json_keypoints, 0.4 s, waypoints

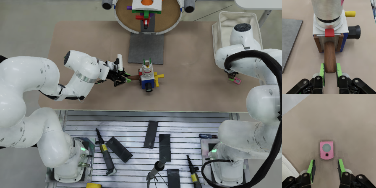R 392 -462 35, -16 -23 -96, -82 58 0, 47. L 351 109 70, 8 -74 -67, -99 -10 -1, 24. Camera -245 18 1165, 42 2 -91, 2 -100 -1
{"right": {"points": [411.8, -435.0, 150.3, 419.7, -481.4, 34.9, 364.9, -442.7, 35.1]}, "left": {"points": [340.6, 198.2, 149.9, 328.6, 106.9, 69.8, 372.5, 111.5, 70.1]}}

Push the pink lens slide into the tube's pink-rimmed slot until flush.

{"right": {"points": [408.5, -440.4, 130.4, 416.8, -487.0, 15.1, 361.6, -447.9, 15.2]}, "left": {"points": [340.7, 198.1, 149.9, 340.7, 108.1, 69.9, 360.6, 110.2, 70.1]}}
